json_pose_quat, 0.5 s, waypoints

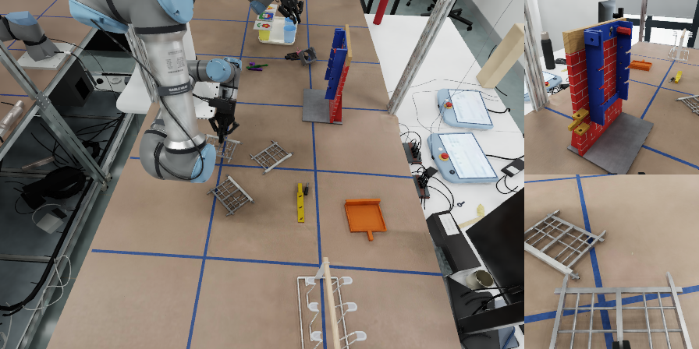R 196 -320 68, -14 -61 -78, -98 21 1, 6. L 498 282 276, 41 -76 -50, -88 -47 0, 21. Camera 403 -1124 972, -2 58 -82, 100 6 1
{"right": {"position": [0.196, -0.320, 0.068], "rotation": [0.263, 0.595, -0.731, 0.204], "gripper": 0.006}, "left": {"position": [0.498, 0.282, 0.276], "rotation": [0.258, 0.744, -0.444, 0.428], "gripper": 0.021}}

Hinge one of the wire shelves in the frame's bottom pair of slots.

{"right": {"position": [0.301, -0.220, 0.126], "rotation": [0.199, 0.790, -0.551, 0.182], "gripper": 0.000}}
